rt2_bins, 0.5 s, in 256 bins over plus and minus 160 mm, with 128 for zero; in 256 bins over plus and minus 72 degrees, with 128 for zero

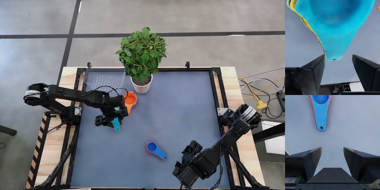R -214 -155 107, 22 25 -94, 81 -59 3, 46. L -37 183 70, -35 -28 -89, 28 -94 18, 45. Camera -292 27 1025, 42 1 -91, 1 -100 -1

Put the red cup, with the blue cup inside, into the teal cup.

0 128 128 128 128 128 128 107 138 69 179 135 130 150 107
